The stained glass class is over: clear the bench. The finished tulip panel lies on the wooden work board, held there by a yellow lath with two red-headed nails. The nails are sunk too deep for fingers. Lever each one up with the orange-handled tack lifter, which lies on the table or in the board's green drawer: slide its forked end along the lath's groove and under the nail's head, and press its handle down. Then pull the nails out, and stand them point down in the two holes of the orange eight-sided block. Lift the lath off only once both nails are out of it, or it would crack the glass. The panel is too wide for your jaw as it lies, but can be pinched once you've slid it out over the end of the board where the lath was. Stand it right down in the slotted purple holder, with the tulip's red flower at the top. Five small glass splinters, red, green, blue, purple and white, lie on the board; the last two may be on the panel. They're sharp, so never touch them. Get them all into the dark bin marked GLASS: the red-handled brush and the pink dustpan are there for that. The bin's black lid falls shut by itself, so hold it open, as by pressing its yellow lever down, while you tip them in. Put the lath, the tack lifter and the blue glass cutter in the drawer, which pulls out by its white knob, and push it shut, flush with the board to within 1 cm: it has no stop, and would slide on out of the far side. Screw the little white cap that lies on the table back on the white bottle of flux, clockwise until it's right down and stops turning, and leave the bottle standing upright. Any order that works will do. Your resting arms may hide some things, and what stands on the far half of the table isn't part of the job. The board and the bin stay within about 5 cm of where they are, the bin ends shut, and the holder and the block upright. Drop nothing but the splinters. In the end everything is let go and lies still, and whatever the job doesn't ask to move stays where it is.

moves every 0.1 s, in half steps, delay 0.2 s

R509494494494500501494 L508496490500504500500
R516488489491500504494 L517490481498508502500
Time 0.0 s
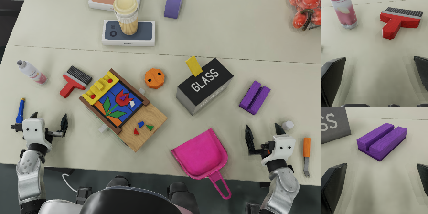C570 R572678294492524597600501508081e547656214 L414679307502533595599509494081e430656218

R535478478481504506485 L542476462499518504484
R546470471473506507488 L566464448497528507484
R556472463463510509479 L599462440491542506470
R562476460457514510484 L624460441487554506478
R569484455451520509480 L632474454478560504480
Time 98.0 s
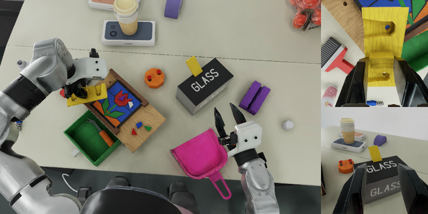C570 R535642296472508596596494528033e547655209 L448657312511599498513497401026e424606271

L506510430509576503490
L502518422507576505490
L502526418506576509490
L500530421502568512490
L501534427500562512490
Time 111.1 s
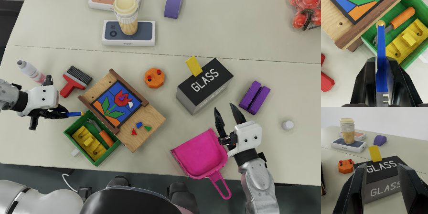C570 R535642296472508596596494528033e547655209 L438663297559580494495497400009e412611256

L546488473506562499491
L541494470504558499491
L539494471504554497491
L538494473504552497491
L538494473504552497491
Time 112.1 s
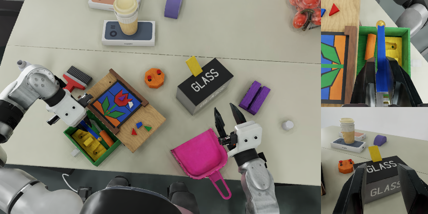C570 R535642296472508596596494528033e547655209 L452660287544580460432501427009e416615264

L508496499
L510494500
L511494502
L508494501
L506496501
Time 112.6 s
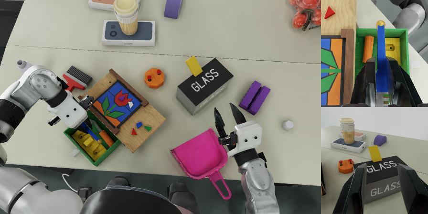C570 R535642296472508596596494528033e547655209 L452661286543580458430500428009e416615264

L504498501
hold
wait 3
L500512500502500502491
L498524502503500504491
L496544503
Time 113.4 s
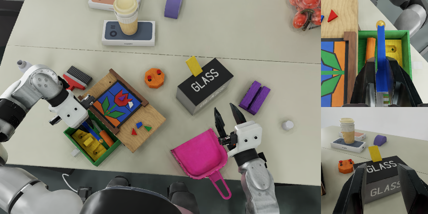C570 R535642296472508596596494528033e547655209 L453660286544580458430502429009e417616265

L496554501
L492544501
L492536499
L492534499e508504509
L493534497e508502511
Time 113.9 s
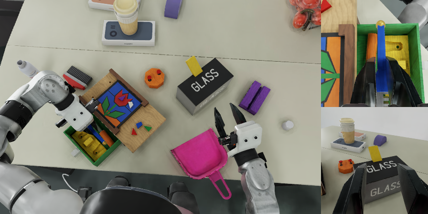C570 R535642296472508596596494528033e547655209 L454668287543580459429502430009e418618267

L491530497
L493526495
L493522497
L493522497
L493522497
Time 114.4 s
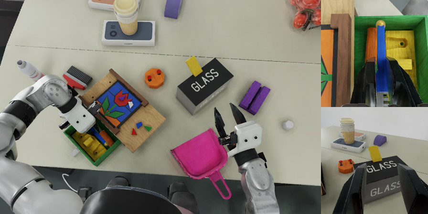C570 R535642296472508596596494528033e547655209 L454674287543580459429502430009e419620268

L493522497
L491516497
L491510497
L491506497
L493506495
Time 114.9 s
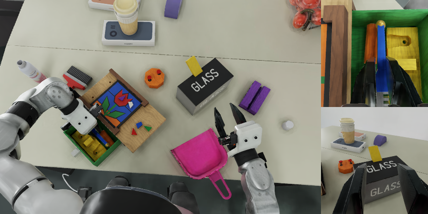C570 R535642296472508596596494528033e547655209 L454676287543581459429502429009e420621269

L493506495
L495506495
L498504498
L498502498
hold
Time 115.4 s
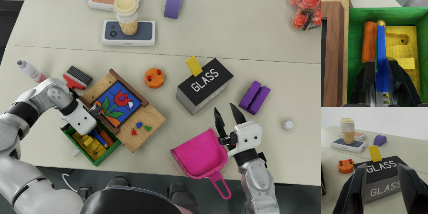C570 R535642296472508596596494528033e548655210 L453677286542581459429501429009e420621269

hold
R490504502497498496500 L500500500500500502514
R482508503493494495500 L500500500500500502507
R460516505484486489492
R444524506477478484492
R430532505472474483489
R430538505470474481493
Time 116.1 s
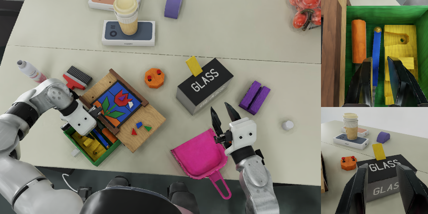C570 R530643297466516593593490536026e550653215 L453677286541581459429500429016e420621268

R430540505468474481490e528478574 L497486505
R431542502466474480493e521476584 L495474505
R437544501466478482491 L491448508
R443544500467480484494 L491430508499498496500
R459538499473484487500 L493436507499498494500
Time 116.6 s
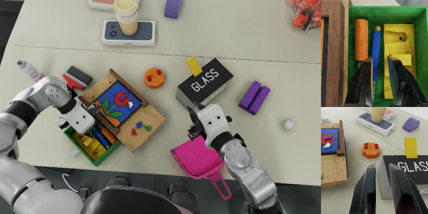C570 R514648299453538579582485556010e555649231 L451673287540582459429500429016e419619267

R459536499475484486500 L498438488495490485500e486464480
R454534504475482484500e491470563 L501434471492484479500e477460461
R460526503479484485500e498466555 L500446465490484479500
R458532502475484484493 L505458459488482476495
R445532502471480485493 L505454459489476472495
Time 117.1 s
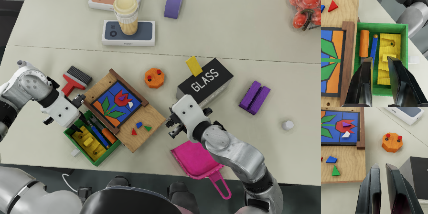C570 R504653300448554566572487568007e552646245 L449659286549578462435504424016e416612263

R438534505468476481500 L500456457490468469500
R442540504467476477500e462446570 L503462461490468467500
R442540506469478477500e461438564 L500472467490466469500
R442536504470478479500 L497476472491464471500
R454530504475484484500 L494484477493462475500
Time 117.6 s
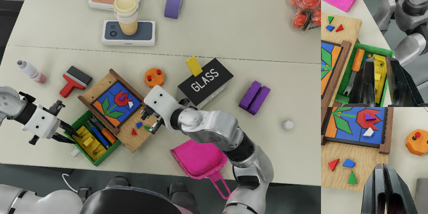C570 R490659302448574542556492583000e544637260 L448650277573562471457509410011e411606250

R473520507484490489500 L493490481494462477500
R490508510493496495500 L491498483493460481495
R496498509e499474508 L487504486493458483495
R498492511e505476505 L486512490493456485500
R495490507 L482518493493456485500
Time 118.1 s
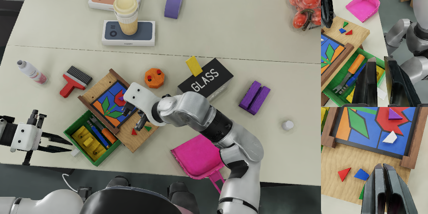C570 R483665301451583526547500588000e538630267 L445647273586550491484509402006e410603242

R495490507 L481526495492456489496
R497486509 L477532498492454491500
R497486509 L476540500491454496500
R499492506 L472544503491454497500
R500496502e504484501 L470552503492454499500
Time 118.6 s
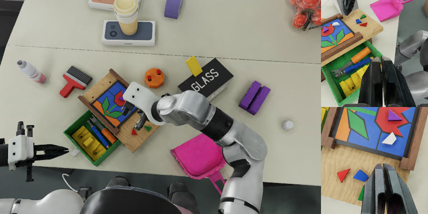C570 R482664301450583526547500588000e539627267 L442652273589542518518506402000e410603240

Re506484501 L470558503492454501500
L467568506491454504500
R500506498 L463574509491454506500
R500502500 L464578513491458508500
L464576515492462510500e495550505
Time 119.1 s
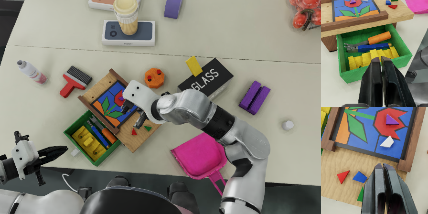C570 R482663302450582527547500588000e539625267 L436666278575543550555501416000e409610246

L471558509494472509500e495534495
L494542525497482507500
L520532543501490504500
L535530538494494503500
L545524537492498501500
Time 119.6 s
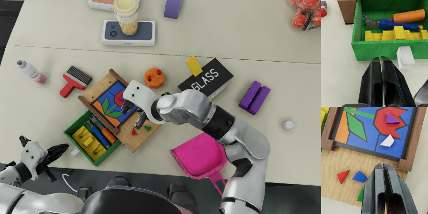C570 R482663302450582527547500588000e539625267 L433677285562546563570503429000e409618249

L549516538492500501500
L544516533492500501500
Re504490501 L534514520492500501500
Re504488501 L527514515494500501500
L525510514
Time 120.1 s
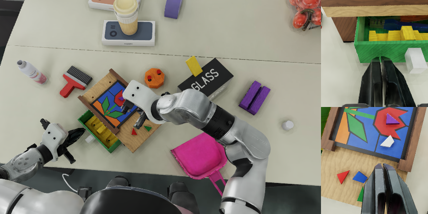C570 R482663302450582527547500588000e540625267 L442679295561547564571503430000e410618253

L525508514
L520508509
L518506507
L513506502
L511506502
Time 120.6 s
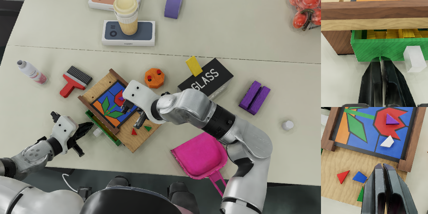C570 R482663302450582527547500588000e540624267 L447679299561548563571502429000e411618255

L513504504
L513504506
L513504506
L511504502
L506504499e497504492
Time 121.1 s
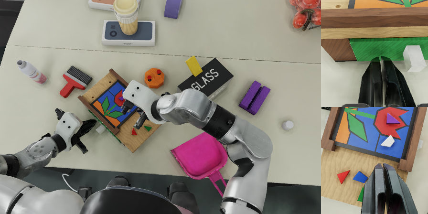C570 R482663302450582527547500588000e540624267 L449679301561548563571502429000e411618256

L503504495e496504491
L503502495
L504498499
L503502495
L501502494
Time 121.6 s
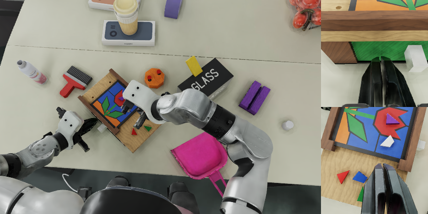C570 R482663302450582527547500588000e540624267 L450680302560548563572502430000e411619255

L501502496
hold
hold
hold
R500510498 L494494491
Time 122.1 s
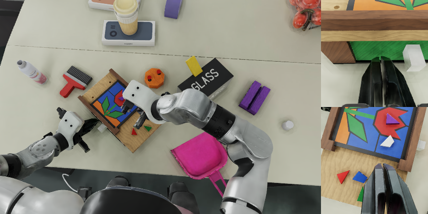C570 R482663302450582527547500588000e540624267 L450680302561548563571501430000e411619255

R500518498502500498500 L487486484
R500528498 L481472471507506503514
R497534496 L478464459513514506506
R495530497 L486464458526526512500
R495524497 L496468464537534516500
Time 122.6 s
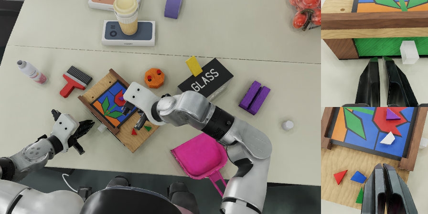C570 R483666302451583527548499588000e540625267 L447676299561548563570504429005e410616253

R491514504 L497476474542534519507
R484508511 L494480481544530520508
R474508523 L494482489546526518508
R467510532 L494486491546524516500
R459510544 L491488497546520516506
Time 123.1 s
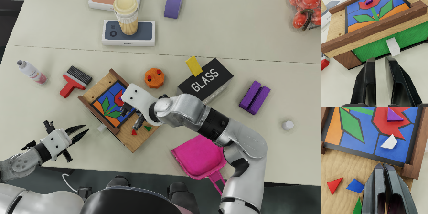C570 R480669304451582528548498588000e536626268 L446669292570537561549537421011e409615251

R454510547 L490488502546518518505
R462510549 L487488508550514519507
R469510544 L484492515555510523505
R482512536 L482494524559504524507
R488512526 L479496530561500526505
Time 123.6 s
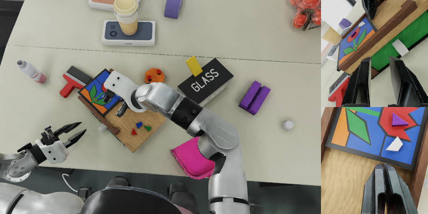C570 R468669313450582528547499588000e523623271 L445666292575523563533569436021e410618251

R499510514 L477498541560496528500
R505510505 L474500547560492530500
R506510499 L470502560556486531500
R506510499 L467506567555480533500
R504510499 L464508573544478533500e505534503
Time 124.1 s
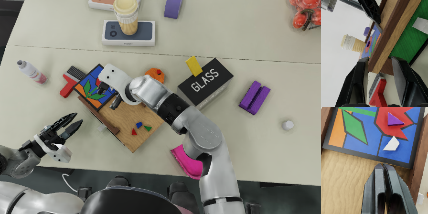C570 R466669317449581528547500588000e516621271 L441666300570507571518595473026e410622253

R504510497 L463506578538476532500e507534505
R506510497 L469502565527480524500
R504510497 L478498549522486518500
R506510499 L485498527512490510500
R506510499 L489496516507494505500
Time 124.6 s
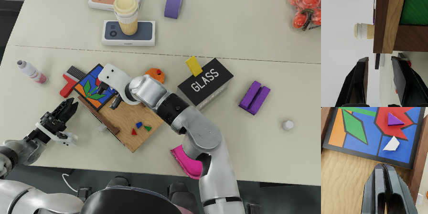C570 R466669317449582528547499588000e516621271 L437669313560501580501600498026e412628254

R504508497 L492494510
R504508497 L493494507
R504508497 L495494507
R504508497 L495494507
R504508497 L495496505
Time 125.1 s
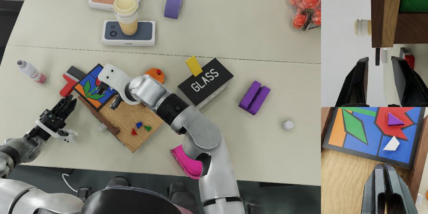C570 R466669317449582528547499588000e516621271 L436669314559501581499600500026e412629255

R504508497 L496498503
R504508497
R504508497
R503508495
R506508497
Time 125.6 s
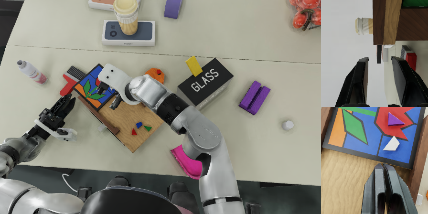C570 R466669317449582528547499588000e517621271 L435669315558500581499600501026e412629255

R506508497
R506510499
R508496497 L505500507
R511484494 L509500515500498500500
R518454485 L513502526
R517426479 L516504534
R504426475 L519502537
R498444476499496504500 L516502534
R493466485 L515502526
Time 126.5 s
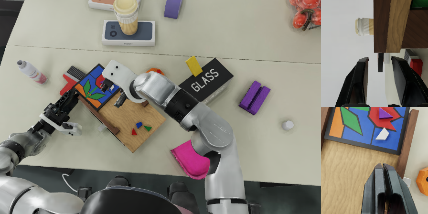C570 R471662316453583529549497587000e521618272 L438669320558499582499600501026e414631257

R493478493 L514502522
R491486497 L508500513
R492486499 L503498508
R492486499 L500498502500498500474
R494486499 L500498502500498500474
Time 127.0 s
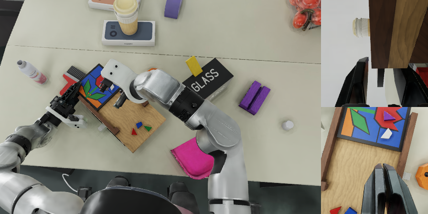C570 R471658313453584528548498588000e523615272 L441669324557500582499600501026e416633259

R494490499 L500498502502498500488
R496494499 L500504500500500500495
L500504500500500500495
L502504500498500500495
L502500500503500506495
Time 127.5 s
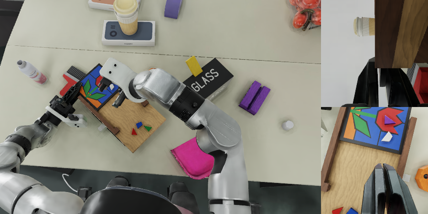C570 R470657313451583528548498588000e523615272 L441668325557499582500600501006e415632259

L502494500506500509495
L502484498515500518495
L504476497521500525495
L505470495528500530495
L507468495530500531495
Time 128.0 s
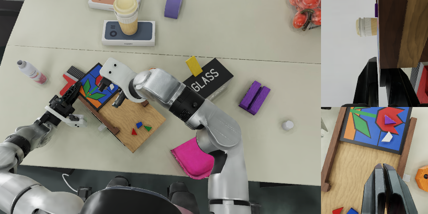C570 R470657313451583528548498588000e523615272 L441667324556498583494600506006e415631258

L509466492532502533495
L511468492532502533495
L512470490530502533495
L512472488528500532495
L510480490523500524495
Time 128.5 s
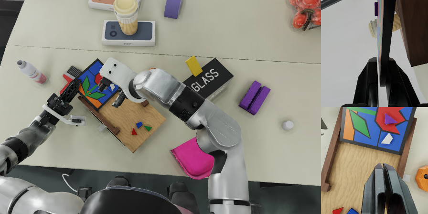C570 R470657313451583528548498588000e523615272 L443659323557492581470591530006e412626256

L509486492515500518495
L505494495508502511495
L504498497503502506495
hold
hold
